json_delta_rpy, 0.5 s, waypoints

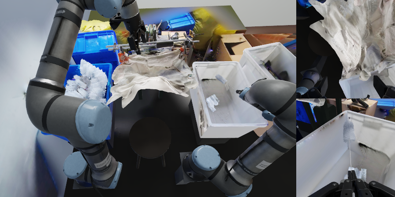R 456 -686 74, 64 41 -65, 53 -84 -1, 4. L 462 -27 476, -8 -24 -97, 94 -34 1, 87. Camera -174 -28 994, 55 -2 -83, -5 -100 -1

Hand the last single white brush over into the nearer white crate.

{"right": {"position": {"x": 0.0, "y": 0.0, "z": -35.0}, "rotation": {"roll": -12.3, "pitch": 18.1, "yaw": -2.0}, "grip": 0.00}, "left": {"position": {"x": 0.6, "y": 0.2, "z": -0.2}, "rotation": {"roll": 0.0, "pitch": 0.2, "yaw": 0.1}}}
